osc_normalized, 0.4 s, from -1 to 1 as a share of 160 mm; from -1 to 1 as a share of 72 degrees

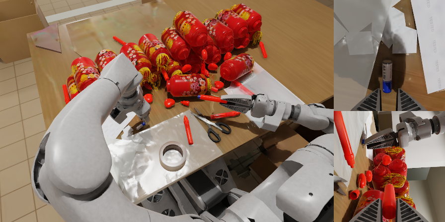R 345 -188 116, 77 64 -5, 8 -2 100, 20. L 501 102 30, 9 -20 -98, 98 18 6, 22. Camera 55 287 749, 48 -33 -81, -56 -83 0

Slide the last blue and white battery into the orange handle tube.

[0.000, 0.000, 0.000, 0.000, 0.000, 0.000, 1.00, 0.002, -0.011, -0.048, 0.000, 0.000, 0.000, 0.61]
